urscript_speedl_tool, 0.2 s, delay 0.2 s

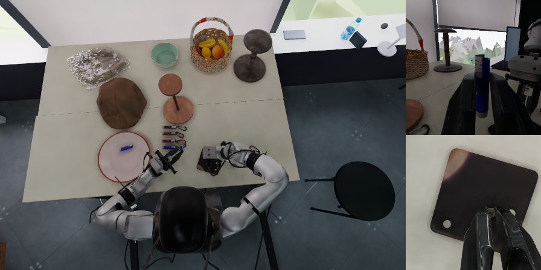R 47 952 191, -47 88 1, 0 -1 100, 7. L -86 839 197, 75 -25 61, 63 -1 -78, 12. Camera 989, 1 95 30, 100 -1 0

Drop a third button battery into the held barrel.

speedl(in_tool([0.192, 0.032, -0.123, 0.15, 0.03, -0.23]), a=5) # right
rq_move(255) # right
speedl(in_tool([0.000, 0.000, 0.000, 0.00, 0.00, 0.00]), a=5) # left
rq_move(255) # left
